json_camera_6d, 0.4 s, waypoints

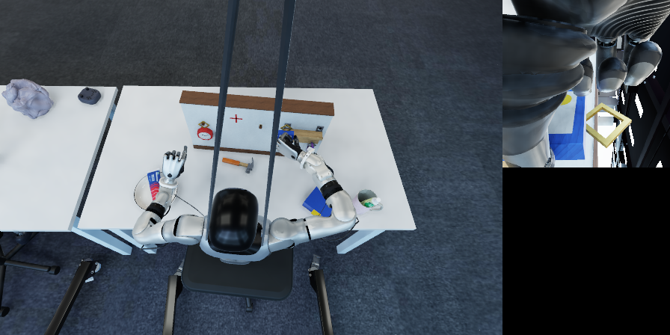R 129 -115 943, 9 -52 85, -100 -6 7, 56, tips -36 60 134, -35 131 130, -32 75 77, -47 78 73, -57 81 60. L -254 -62 985, 42 -69 59, 25 -54 -81, 34, tips 12 74 133, 10 121 131, 14 81 76, 29 84 75, 42 84 66. Camera 1057, 2 -48 -88
{"right": {"position": [0.129, -0.115, 0.943], "rotation": [-0.019, 0.854, 0.519, -0.996, -0.063, 0.067], "gripper": 0.056, "thumb": [-0.036, 0.060, 0.134], "index": [-0.035, 0.131, 0.130], "middle": [-0.032, 0.075, 0.077], "ring": [-0.047, 0.078, 0.073], "little": [-0.057, 0.081, 0.060]}, "left": {"position": [-0.254, -0.062, 0.985], "rotation": [-0.875, -0.482, 0.050, 0.248, -0.535, -0.807], "gripper": 0.034, "thumb": [0.012, 0.074, 0.133], "index": [0.010, 0.121, 0.131], "middle": [0.014, 0.081, 0.076], "ring": [0.029, 0.084, 0.075], "little": [0.042, 0.084, 0.066]}}

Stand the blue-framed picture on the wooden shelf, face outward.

{"right": {"position": [0.187, -0.131, 0.955], "rotation": [-0.036, 0.862, 0.505, -0.996, -0.070, 0.049], "gripper": 0.014, "thumb": [-0.036, 0.060, 0.134], "index": [-0.035, 0.131, 0.131], "middle": [-0.032, 0.075, 0.077], "ring": [-0.047, 0.078, 0.073], "little": [-0.057, 0.081, 0.060]}, "left": {"position": [-0.254, -0.062, 0.985], "rotation": [-0.875, -0.480, 0.052, 0.246, -0.536, -0.807], "gripper": 0.036, "thumb": [0.013, 0.074, 0.132], "index": [0.010, 0.121, 0.131], "middle": [0.014, 0.081, 0.076], "ring": [0.029, 0.084, 0.075], "little": [0.042, 0.084, 0.066]}}
